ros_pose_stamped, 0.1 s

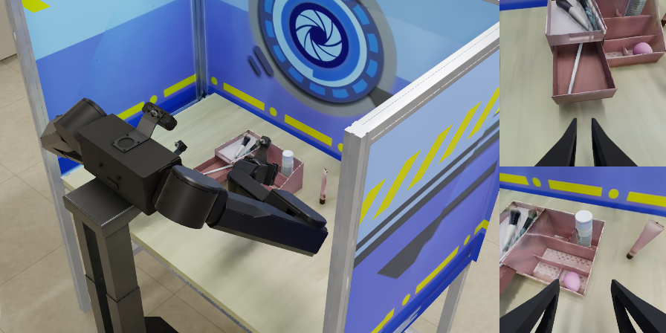R 476 -25 184, 80 22 -56, 27 -96 0, 53. L 350 205 110, 80 -15 -58, -19 -98 -1, 15. Camera -744 -1095 1513, 57 53 -63, 69 -73 0
right_pose: {position: {x: 0.4761, y: -0.0253, z: 0.1840}, orientation: {x: -0.874, y: -0.117, z: -0.467, w: 0.065}}
right_gripper: {position: 0.0532}
left_pose: {position: {x: 0.3503, y: 0.2053, z: 0.1103}, orientation: {x: 0.884, y: -0.086, z: 0.459, w: 0.038}}
left_gripper: {position: 0.0148}

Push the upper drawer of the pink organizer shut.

right_pose: {position: {x: 0.4759, y: -0.0266, z: 0.1851}, orientation: {x: -0.873, y: -0.119, z: -0.469, w: 0.063}}
right_gripper: {position: 0.0536}
left_pose: {position: {x: 0.3404, y: 0.2022, z: 0.0872}, orientation: {x: 0.887, y: -0.084, z: 0.453, w: 0.043}}
left_gripper: {position: 0.0185}
